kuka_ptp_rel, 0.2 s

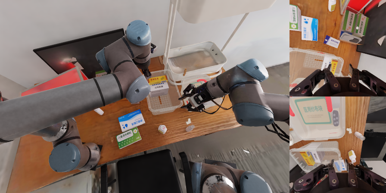R joints 89 -109 128 -106 -62 -105, 325 -131 206, -3 49 -87, -97 -22 -9, 42. L joints 38 -87 104 -114 -76 8, 486 92 243, 28 4 -96, 81 53 26, 65. Camera 73 1 755, 44 11 -89, 14 -99 -6

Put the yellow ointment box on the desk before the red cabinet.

R: PTP_REL {A1 -0.23, A2 -0.16, A3 0.03, A4 0.11, A5 0.04, A6 -0.05}
R: GRIP(41.6)
L: PTP_REL {A1 -0.87, A2 5.00, A3 -2.66, A4 -0.66, A5 0.07, A6 4.53}
L: GRIP(59.6)
